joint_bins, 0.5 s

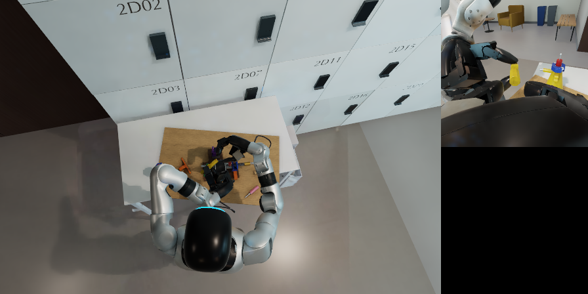R joints -54 -27 22 22 8 23 54, 318 -7 212, -64 72 -25, 76 65 -7, 24, tips -27 69 135, -27 100 127, -55 42 57. L joints -99 29 -109 -35 75 -12 -66, 278 32 199, 85 53 0, 27 -42 -87, 20, tips 26 64 128, 29 92 124, 56 43 50. Camera -14 -21 1181, 36 2 -93, 8 -100 1

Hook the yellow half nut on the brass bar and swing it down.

133 131 130 111 127 141 122 83 128 128 128 128 128 128 128 128 128 128 128 128 128 128 128 128 0 128 128 128 128 128 128 128 128 128
